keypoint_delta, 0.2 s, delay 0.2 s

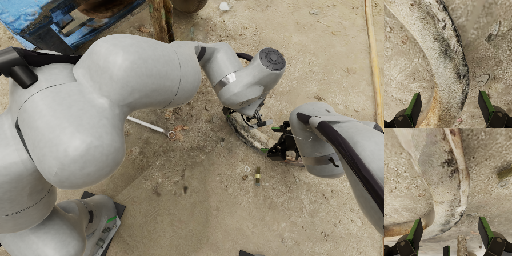R 282 751 208, -38 90 23, -52 0 -85, 87. L 184 757 327, -2 100 3, -95 0 -32, 88. Camera 838, 0 95 32, 100 0 0

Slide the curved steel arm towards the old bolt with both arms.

R496533502503500503498499495 L494531500496499499504500502
